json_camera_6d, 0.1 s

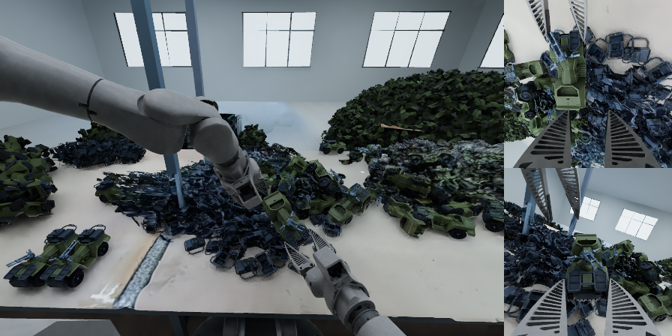R 141 212 599, -25 -26 93, 89 -45 12, 72. L 8 90 628, 25 48 84, -87 49 -2, 62. Base. Camera 605, 0 -89 -46
{"right": {"position": [0.141, 0.212, 0.599], "rotation": [-0.385, -0.857, -0.341, 0.888, -0.445, 0.117], "gripper": 0.072}, "left": {"position": [0.008, 0.090, 0.628], "rotation": [0.421, 0.729, -0.540, -0.871, 0.490, -0.017], "gripper": 0.062}, "base": [0.000, 0.000, 0.000]}

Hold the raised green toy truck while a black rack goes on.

{"right": {"position": [0.122, 0.213, 0.602], "rotation": [-0.399, -0.846, -0.353, 0.876, -0.466, 0.128], "gripper": 0.031}, "left": {"position": [0.017, 0.098, 0.619], "rotation": [0.447, 0.708, -0.547, -0.864, 0.500, -0.058], "gripper": 0.064}, "base": [0.000, 0.000, 0.000]}
